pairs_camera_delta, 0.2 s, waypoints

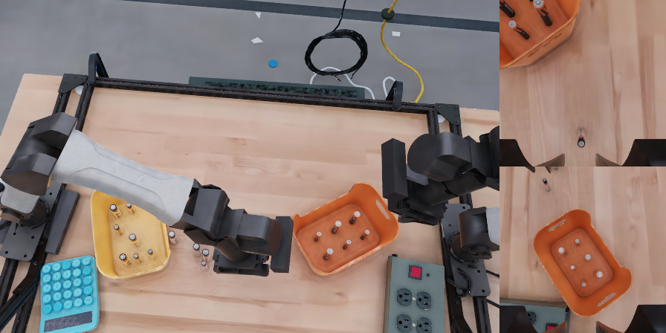R 279 80 828, -47 35 81, 10 -89 44, 33. L -30 185 902, 33 46 82, -14 89 -45, 35. Camera 967, 2 -44 -90

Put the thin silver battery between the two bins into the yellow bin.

R: position x=+0 y=+0 z=+0 grip=-1 | L: position x=+3 y=+11 z=+21 rotation rx=+0.6 ry=-1.7 rz=-0.4 grip=-1
